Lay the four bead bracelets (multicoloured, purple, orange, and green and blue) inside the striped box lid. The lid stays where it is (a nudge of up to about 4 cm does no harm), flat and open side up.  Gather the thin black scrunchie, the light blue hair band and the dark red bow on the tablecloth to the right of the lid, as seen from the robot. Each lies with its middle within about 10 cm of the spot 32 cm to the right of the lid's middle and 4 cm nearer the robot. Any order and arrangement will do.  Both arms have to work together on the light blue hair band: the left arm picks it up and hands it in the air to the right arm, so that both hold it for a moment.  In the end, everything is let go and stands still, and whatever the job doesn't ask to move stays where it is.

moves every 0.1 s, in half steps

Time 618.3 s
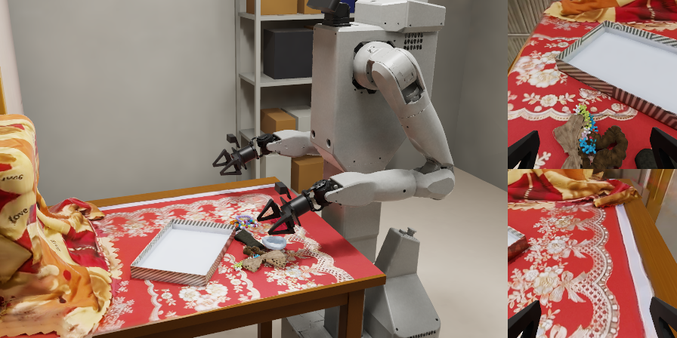C520 R468680752413536465463501593089e618671805 L511685638413538469465498594089e658671700

R508504490507492498460 L496502499494514493460
R516516478515482493460 L491500495486526486460
R520516473520476492460 L490498488478534484462
R516514478521476495468 L489496479476532485482
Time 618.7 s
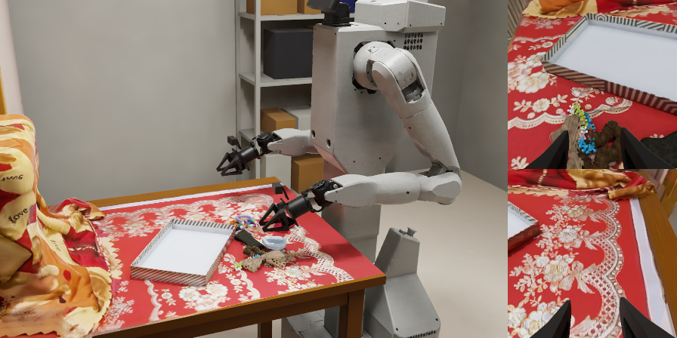C520 R471682748419541459453495588034e615671812 L510686638412543481482507598039e660671686

R515514478521478495485 L488498487478534484500
R517514476521478495495 L490500486479534482500
R517514476519478494500 L487498489478534484500
R516514478519476494500 L487498489478534484500
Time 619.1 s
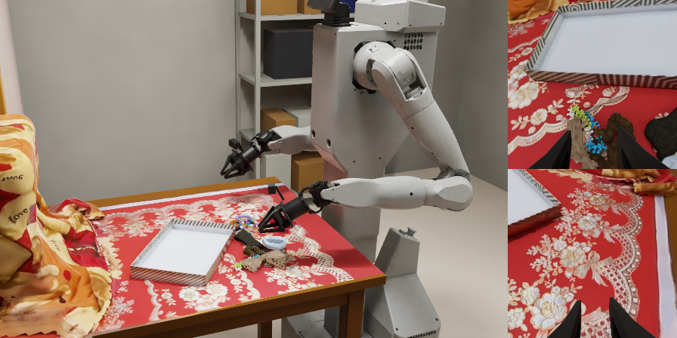C520 R475684742427549453440486579023e608670822 L508688637415552495507520598037e660668663

R516514480521476495500 L488498487478534484500
R513512481521478495500 L488496485478534484500
R514512480521478495500 L487496484478534484500
R515512478521478495500 L487498484478534484500
